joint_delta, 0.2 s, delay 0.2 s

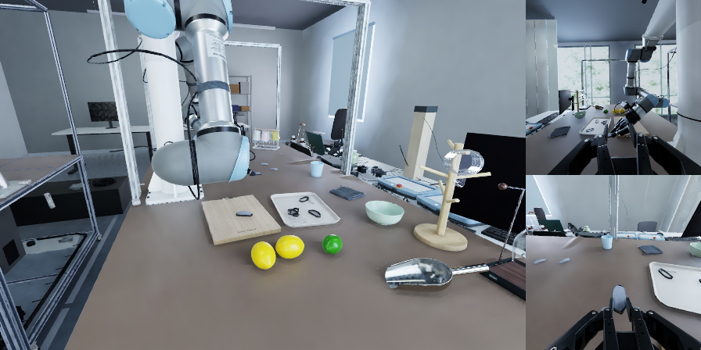R joints 2 -69 104 -70 38 76, 359 -103 98, 80 10 -59, 12 -99 0, 29. L joints -34 -108 -80 -224 -113 -25, 349 177 280, -1 -100 0, -100 1 0, 46. Camera 49 -1247 464, 29 91 -31, 95 -31 0

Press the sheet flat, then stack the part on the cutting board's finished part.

R439403571315492762472 L500500500500500500501
